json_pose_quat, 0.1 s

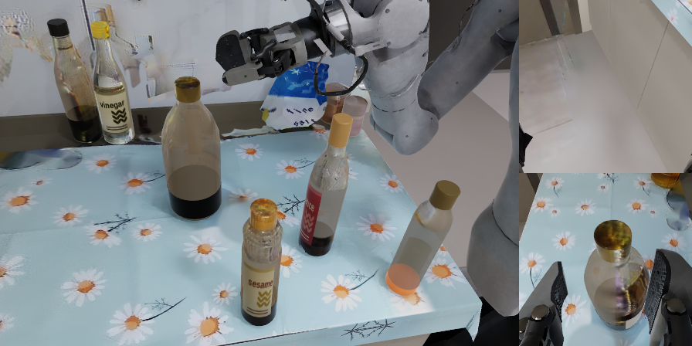R 559 -127 286, 95 3 -30, 3 -100 0, 60. L 356 451 180, 90 -36 -25, -37 -93 2, 121. Camera 633 402 546, -19 -74 -65, -98 20 6
{"right": {"position": [0.559, -0.127, 0.286], "rotation": [0.009, -0.807, -0.014, -0.591], "gripper": 0.060}, "left": {"position": [0.356, 0.451, 0.180], "rotation": [0.121, 0.779, -0.142, 0.598], "gripper": 0.121}}

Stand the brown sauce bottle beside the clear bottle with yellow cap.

{"right": {"position": [0.580, -0.126, 0.283], "rotation": [0.056, -0.828, -0.083, -0.552], "gripper": 0.062}}
